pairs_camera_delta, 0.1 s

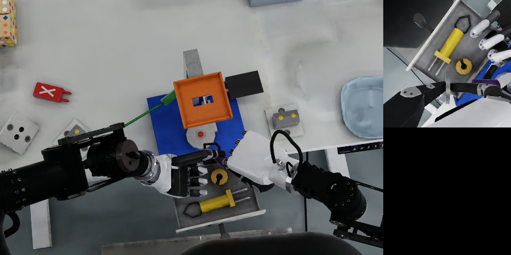R 96 99 1070, -22 43 87, -76 -63 12, 4, tips -15 131 189, -17 164 199, -26 128 150, -48 134 144, -69 139 137. L 55 58 1088, 86 -45 25, -11 32 94, 38, tips 57 126 193, 60 186 202, 60 136 146, 80 139 136, 101 145 128. Camera 1181, 0 -29 -96

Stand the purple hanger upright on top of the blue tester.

R: position x=+0 y=+0 z=+0 rotation rx=+0.1 ry=-0.1 rz=+0.0 grip=-4 thumb thumb_x=+0 thumb_y=+0 thumb_z=+0 index index_x=+0 index_y=+0 index_z=+0 | L: position x=+0 y=-1 z=+0 rotation rx=+0.1 ry=+0.0 rz=+0.0 grip=-35 thumb thumb_x=+0 thumb_y=+9 thumb_z=-2 index index_x=+0 index_y=-9 index_z=-1
